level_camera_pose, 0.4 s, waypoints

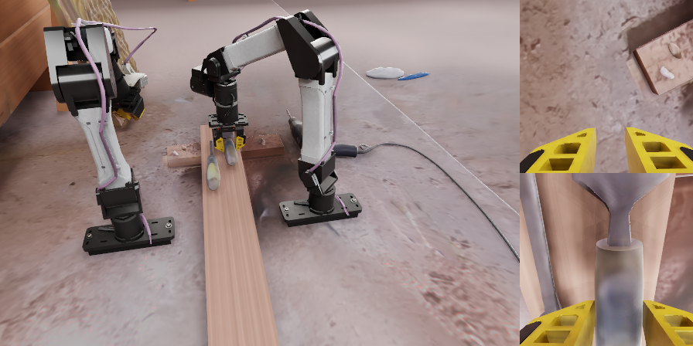R -85 536 880, 1 100 0, 99 -1 16, 31. L -355 465 929, 9 93 34, 97 -1 -24, 20. Camera 632, 0 58 82, 100 0 0
R479634470501600500599499516031 L411616482509593534597499476020

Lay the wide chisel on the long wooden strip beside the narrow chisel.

R479637470501600500599499514018 L411616482510593534597499476021
